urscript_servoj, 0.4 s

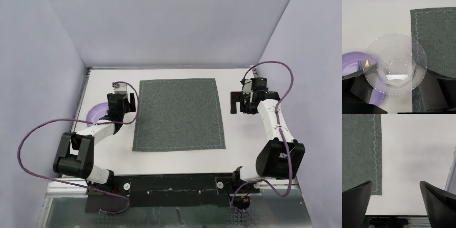R joints -8 83 71 -49 -4 -10, 329 -344 160, 49 1 -87, 2 -100 0, 91. L joints -12 85 40 19 -12 -4, 410 255 111, 90 2 -44, 2 -100 -2, 77. Camera -161 15 957, 51 -1 -86, -1 -100 0
servoj([-0.1385, 1.4526, 1.2348, -0.8469, -0.0710, -0.1713]) # right
rq_move(2) # right
servoj([-0.2049, 1.4922, 0.6911, 0.3311, -0.2044, -0.0774]) # left
rq_move(42) # left

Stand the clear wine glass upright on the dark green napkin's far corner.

servoj([-0.3458, 1.6059, 0.7944, 0.3840, -0.2486, -0.1056]) # left
rq_move(62) # left
